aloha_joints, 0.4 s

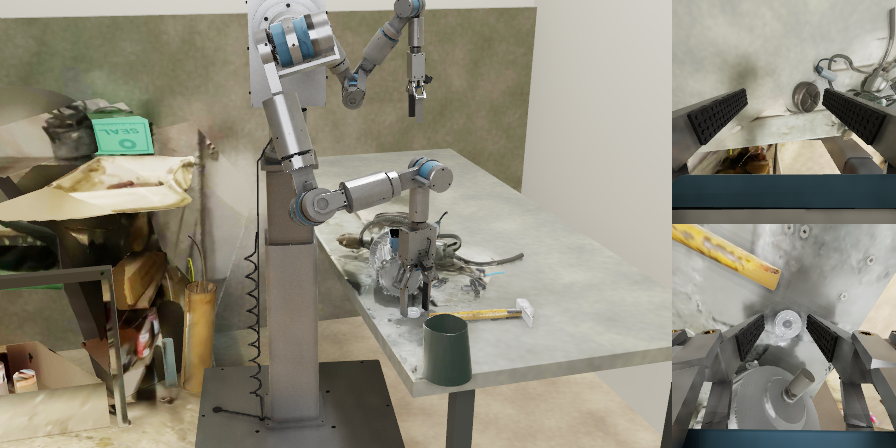R joints 105 -70 -109 -91 24 99 83, 281 -308 17, 0 1 -100, -90 -44 0, 56. L joints -123 -80 108 -117 -31 140 -37, 411 401 324, 3 -2 -100, 2 -100 2, 93. Torso joints 193. Base. Camera -74 -1976 857, 9 93 -34, 100 -10 0
[-2.138, -1.389, 1.891, -2.042, -0.539, 2.443, -0.647, 0.99, 1.840, -1.221, -1.910, -1.582, 0.423, 1.720, 1.447, 0.60, 0.193, 0.000, 0.000, 0.000]

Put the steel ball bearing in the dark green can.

[-2.138, -1.389, 1.891, -2.042, -0.539, 2.443, -0.647, 0.99, 1.839, -1.222, -1.912, -1.575, 0.420, 1.711, 1.446, 0.15, 0.193, 0.000, 0.000, 0.000]
